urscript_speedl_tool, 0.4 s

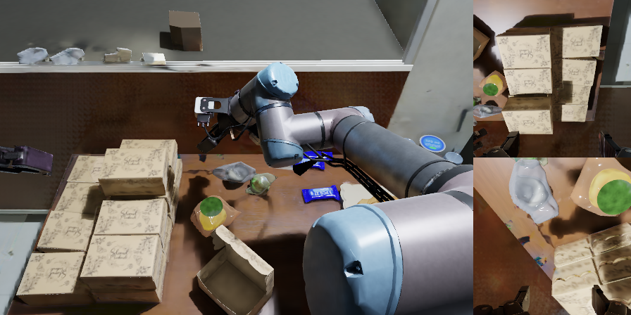R -82 652 667, -53 79 30, -47 2 -88, 72. L -353 437 379, 3 87 50, -100 1 3, 88. Camera 862, -1 74 68, 100 1 0

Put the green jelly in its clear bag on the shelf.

speedl(in_tool([0.170, 0.170, 0.067, -0.31, -0.09, -0.33]), a=5) # right
rq_move(45) # right
speedl(in_tool([0.000, 0.000, 0.000, 0.00, 0.00, 0.00]), a=5) # left
rq_move(0) # left
